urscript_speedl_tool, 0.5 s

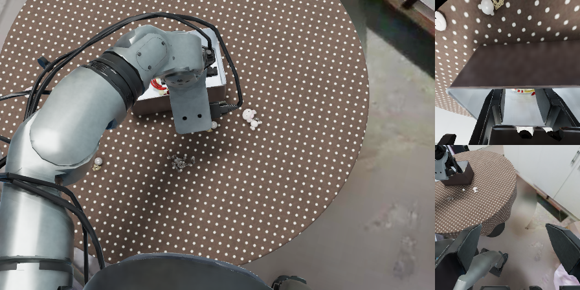R 288 526 7, -23 56 80, 97 10 21, 82. L -48 683 285, -3 97 25, -99 0 -14, 34. Camera 718, 0 97 25, 100 0 0

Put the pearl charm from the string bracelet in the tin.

speedl(in_tool([0.000, 0.000, 0.000, 0.00, 0.00, 0.00]), a=5) # right
rq_move(0) # right
speedl(in_tool([0.022, -0.023, -0.166, 0.07, 0.17, 0.44]), a=5) # left
rq_move(178) # left
